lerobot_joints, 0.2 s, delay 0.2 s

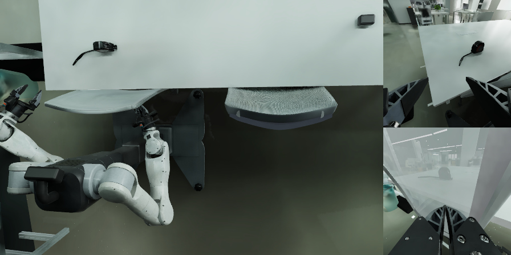R joints 39 71 -89 -120 7 -7 18, 278 -131 42, 82 49 -30, 51 -86 -1, 0. L joints 100 -75 -140 -113 18 36 -82, 360 397 148, 76 -33 -56, -39 -92 2, 80. Camera 322 -642 1306, -12 18 -98, -1 -98 -18
{"right_j1.pos": 39.1, "right_j2.pos": 71.1, "right_j3.pos": -89.4, "right_j4.pos": -119.7, "right_j5.pos": 7.0, "right_j6.pos": -7.0, "right_j7.pos": 18.0, "right_grip.pos": 0, "left_j1.pos": 100.4, "left_j2.pos": -74.8, "left_j3.pos": -139.6, "left_j4.pos": -112.8, "left_j5.pos": 17.6, "left_j6.pos": 36.1, "left_j7.pos": -82.4, "left_grip.pos": 100}

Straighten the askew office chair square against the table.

{"right_j1.pos": 35.0, "right_j2.pos": 70.3, "right_j3.pos": -86.5, "right_j4.pos": -121.5, "right_j5.pos": 8.6, "right_j6.pos": -9.5, "right_j7.pos": 18.7, "right_grip.pos": 0, "left_j1.pos": 100.4, "left_j2.pos": -74.8, "left_j3.pos": -139.6, "left_j4.pos": -112.8, "left_j5.pos": 17.6, "left_j6.pos": 36.1, "left_j7.pos": -82.4, "left_grip.pos": 100}
